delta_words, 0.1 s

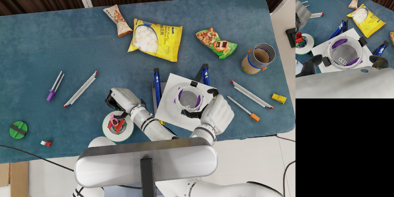R 156 778 167, -41 77 49, 76 0 65, 91, tips -2 78 138, -10 158 146, -18 69 92, -34 75 80, -50 77 69. L -127 923 173, -48 85 -23, -31 7 95, 52, tips 0 91 127, 16 136 147, 21 69 88, 37 74 78, 53 78 69. Camera 1119, 0 97 23, 100 0 0

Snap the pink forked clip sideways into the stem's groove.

R right 0 open 5t500501500i500500500 L right 3 down 3 near 12 ccw 2 tipright 1 open 7t500501499i500500500m500500500
